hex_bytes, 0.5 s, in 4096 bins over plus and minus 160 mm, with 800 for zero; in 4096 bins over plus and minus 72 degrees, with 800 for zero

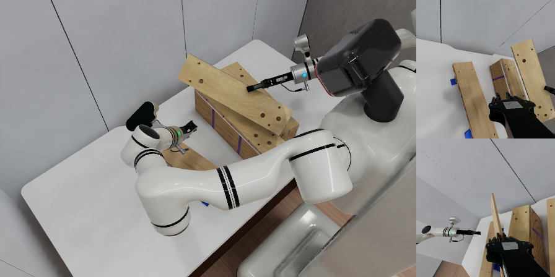R 134 772 724, -94 33 -9, 20 72 66, 8. L -58 823 589, 26 74 62, 71 -58 40, 23. Camera 1032, 0 82 57, 100 0 0

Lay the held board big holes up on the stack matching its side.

63AAC985A75A959A5CFFF6B66F4C187FA8A064F99D
